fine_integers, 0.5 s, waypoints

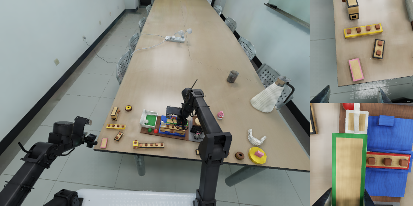R 405 -211 142, 5 25 -97, 99 -12 2, 31. L 268 250 201, 67 -17 -73, -25 -97 0, 50. Camera -64 -69 820, 67 0 -74, 2 -100 2
40461,-21090,14224,-22203,-19670,-3061,3113,26759,25046,20145,28181,-3576,11202,5043

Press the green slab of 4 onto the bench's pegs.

40858,-20945,12294,-22365,-19384,-2876,0,26744,25028,20159,28170,-3582,11203,5196
